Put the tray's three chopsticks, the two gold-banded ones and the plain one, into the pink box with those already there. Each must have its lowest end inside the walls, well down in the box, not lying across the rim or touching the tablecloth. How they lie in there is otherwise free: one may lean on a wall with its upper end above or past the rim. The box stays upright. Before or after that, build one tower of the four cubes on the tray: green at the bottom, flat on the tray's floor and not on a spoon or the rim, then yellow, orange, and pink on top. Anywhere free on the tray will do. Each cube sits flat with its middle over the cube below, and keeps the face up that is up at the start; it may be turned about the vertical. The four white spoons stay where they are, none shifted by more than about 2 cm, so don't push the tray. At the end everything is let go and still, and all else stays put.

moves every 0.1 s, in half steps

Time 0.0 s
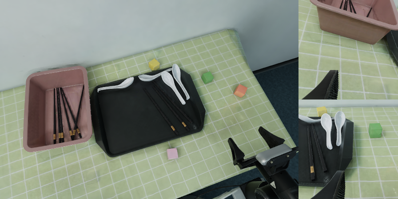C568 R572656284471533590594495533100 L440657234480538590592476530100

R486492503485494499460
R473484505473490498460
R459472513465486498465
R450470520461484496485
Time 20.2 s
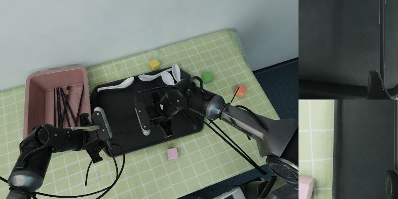C568 R502669296468595497464491593006 L467662282544585528537511408030

R488482493502496505494 L508496496
R489482494 L505498498
R489480494 L505498498
R491482495 L505498498
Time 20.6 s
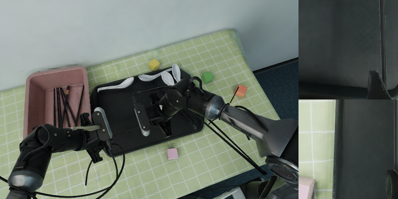C568 R501669295468595497463491592006 L467662282545585528536512408030

R495484496 L503498497
R496488499
R498494499
hold
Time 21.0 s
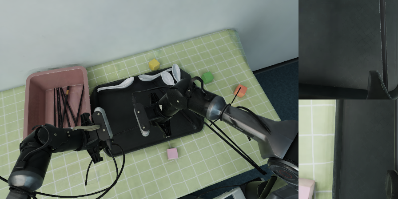C568 R501667295466594497463489592006 L467662282546584528536511407030

hold
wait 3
L510520508
L520540514
L528556523
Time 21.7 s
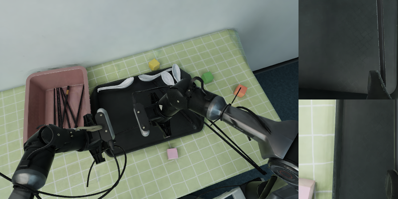C568 R500667295466594497463489592006 L470665282547584526535510407030

L530564528
L519544522
L509524516
L502510511501498503470
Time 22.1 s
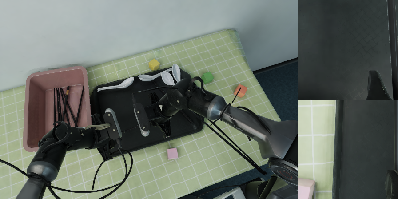C568 R500667295466594497463489592006 L473671284547584527535510407030

L499508508501498503470
L499506508501498503485
L499506508
L500506504
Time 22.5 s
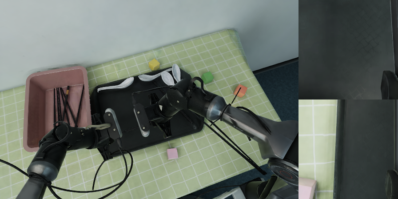C568 R501667295466594497463490592006 L473671285547584527536510407005

L500504504
R500500500500500500540 L500504504
R500500500500500500540 L499504504
R500498500500500500533
